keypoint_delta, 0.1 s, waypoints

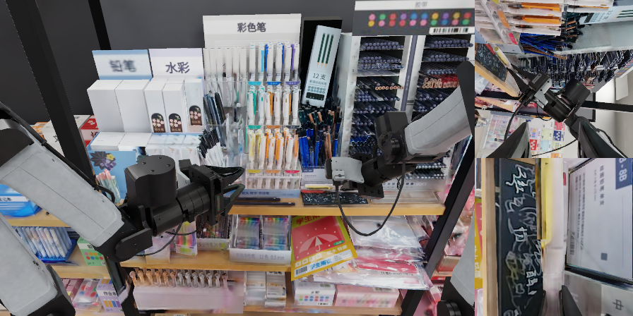R 251 529 644, -37 78 51, 3 -54 84, 10. L -11 400 514, 75 10 66, 2 -99 13, 35. Camera 570, -2 56 83, 100 3 0

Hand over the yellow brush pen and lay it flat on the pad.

R500520488497501494496510484 L499500501501497500501506498
